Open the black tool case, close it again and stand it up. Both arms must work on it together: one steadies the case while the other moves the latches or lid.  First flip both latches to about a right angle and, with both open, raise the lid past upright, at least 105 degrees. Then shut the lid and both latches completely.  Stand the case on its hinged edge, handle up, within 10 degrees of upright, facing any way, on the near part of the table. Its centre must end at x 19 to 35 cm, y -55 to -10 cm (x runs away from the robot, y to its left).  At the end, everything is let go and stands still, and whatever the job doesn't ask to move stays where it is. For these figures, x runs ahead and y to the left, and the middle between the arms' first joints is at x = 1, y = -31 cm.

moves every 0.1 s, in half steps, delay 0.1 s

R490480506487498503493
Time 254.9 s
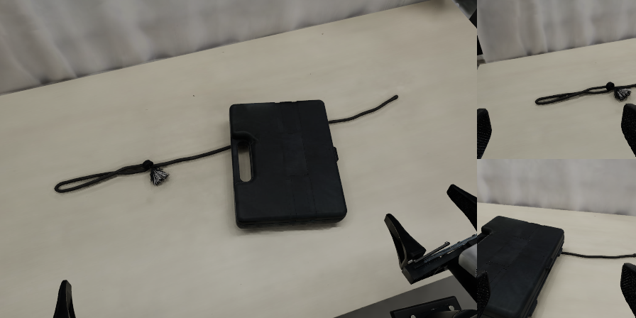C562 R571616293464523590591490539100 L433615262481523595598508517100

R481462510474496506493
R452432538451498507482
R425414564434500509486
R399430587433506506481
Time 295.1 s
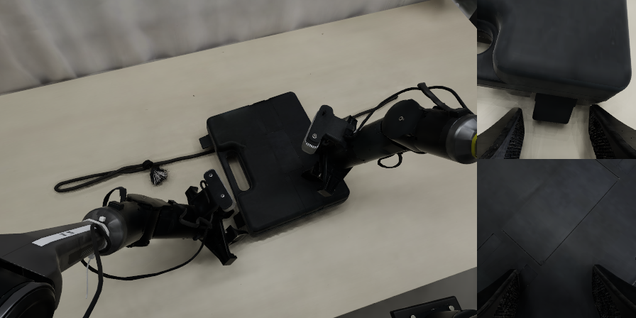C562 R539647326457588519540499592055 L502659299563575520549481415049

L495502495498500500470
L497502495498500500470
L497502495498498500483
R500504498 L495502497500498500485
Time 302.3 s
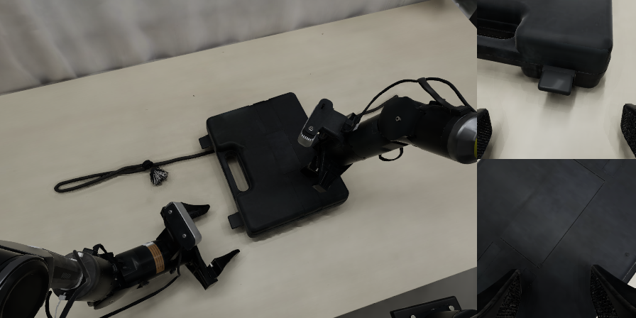C562 R538643326462590522551501586051 L496658295571551548557497418099

R436470499493552494489 L554500532511504498500
R447484498497534497491 L537494525511504498500
R416484498497546495500 L549496528511504498500
R390498496501548496494 L543496525508504500500
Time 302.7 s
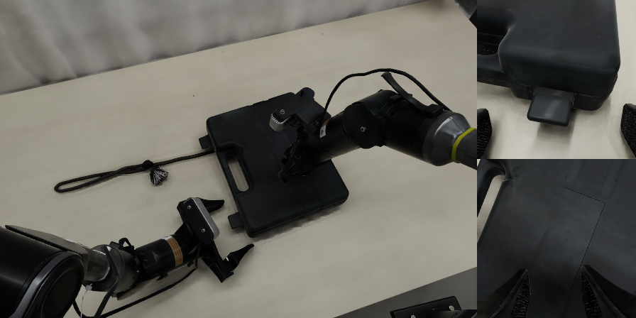C562 R528637326472592527571502570039 L502660299572550548556499417099

R363506496506556499494 L542494522508502500500
R361514495511550505493 L529492517506502499500
R371518498515546508500 L519492515506502499500
R406516498513534507500 L515490514506502499500
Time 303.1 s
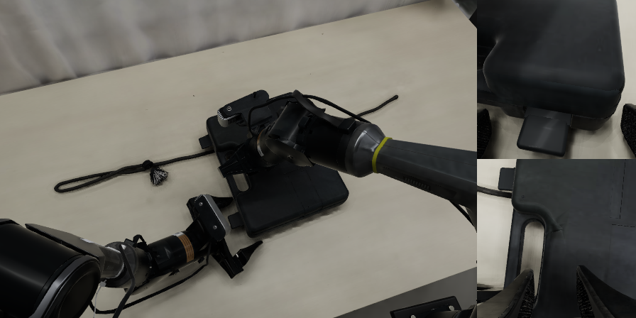C562 R507638325481591537587499549031 L506660300572550548556500417099

R435514499509524506500 L514490512507502498500
R467510498505512503500 L514490510507502498500
R487506501 L514488510507502498500
R496504501 L514488512507502498500
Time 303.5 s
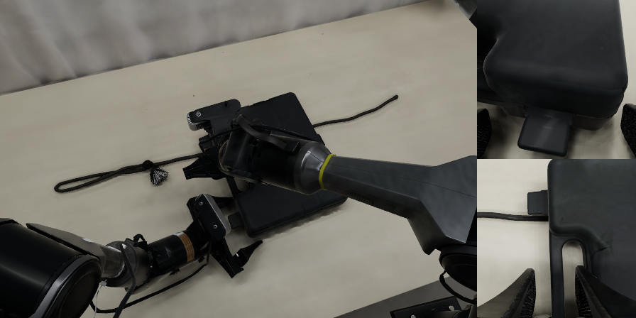C562 R497640325483588544593499537030 L506661300571551548556500417099

R498504501 L514488510507504498500
R498504500 L516488510509504498500
R498506500 L514488512509504498500
R498506500 L514488510509504498500
R498506500 L514486510509504498500
R498506500 L516486512509504498500
R498506500 L516486512509504498500
L514486512509504498500
L514486510509504498500
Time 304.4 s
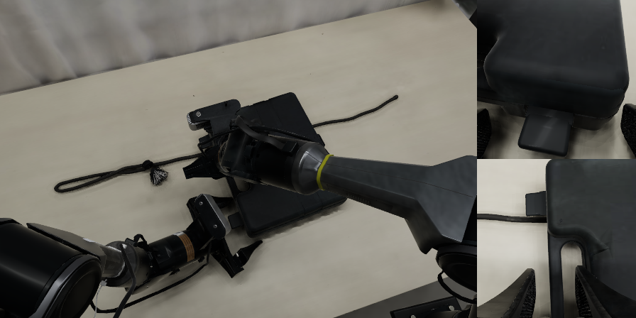C562 R497640325484588544593499537030 L506661300571551548556499417099

L514486510509504498500
L518484512509504498500
L521482517509504498500
L521482515509504498500
L520484513509504498500
